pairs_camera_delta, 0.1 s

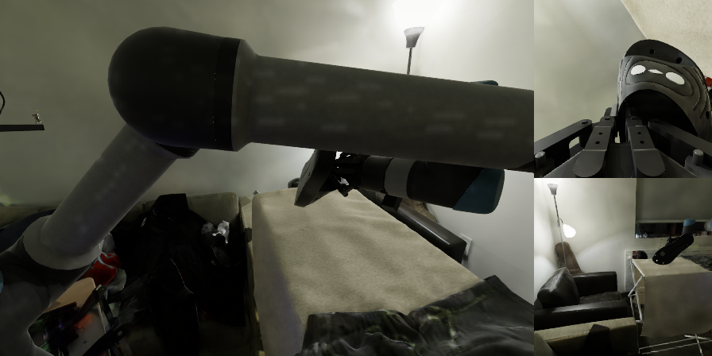R 151 -29 570, -61 -17 77, -48 86 -20, 6. Camera 447, -3 -94 -33

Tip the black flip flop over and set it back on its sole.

position x=-1 y=-1 z=-1 rotation rx=+0.6 ry=+0.7 rz=-5.2 grip=-6
